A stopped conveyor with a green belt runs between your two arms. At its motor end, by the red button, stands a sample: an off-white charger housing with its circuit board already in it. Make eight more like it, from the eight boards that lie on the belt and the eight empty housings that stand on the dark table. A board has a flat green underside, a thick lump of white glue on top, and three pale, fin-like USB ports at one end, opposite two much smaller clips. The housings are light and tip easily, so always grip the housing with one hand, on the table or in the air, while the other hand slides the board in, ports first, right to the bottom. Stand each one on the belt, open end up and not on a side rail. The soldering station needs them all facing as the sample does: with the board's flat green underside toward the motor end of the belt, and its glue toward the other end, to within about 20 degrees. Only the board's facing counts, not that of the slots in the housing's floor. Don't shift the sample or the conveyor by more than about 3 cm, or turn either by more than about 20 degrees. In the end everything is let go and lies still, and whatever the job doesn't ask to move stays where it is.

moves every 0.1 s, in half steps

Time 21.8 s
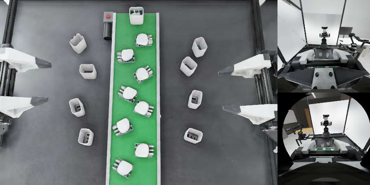C574 R540628289400496497497504600063 L458626292600493503503495400063

R501504501 L503504497500502503485
R501508501500500497500 L507508493502502507485
R505528510501504493500 L523530475504508528491
R508548515501506487500 L540546458504516545500
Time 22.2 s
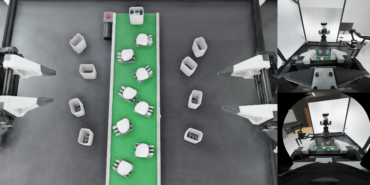C574 R540631290400499498498505600063 L460631290600505500500497400049

R512576522502508480500 L559568435509524569500
R513594526503510473500 L573584423514528584500
R515606531502512469500 L578594414518530594500
R516608529502512466500 L578596411521530597500
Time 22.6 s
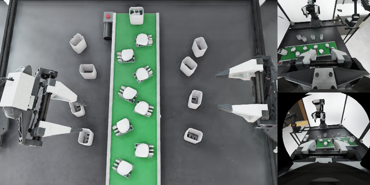C574 R543647294401515504505504600063 L472647277581557488485501401049

R518612531500512462500 L578594411524530597500
R518614531500510459500 L578592411527530594500
R518614531499510458500 L578588414527528588500
R518614531497512456500 L577584416526526583500
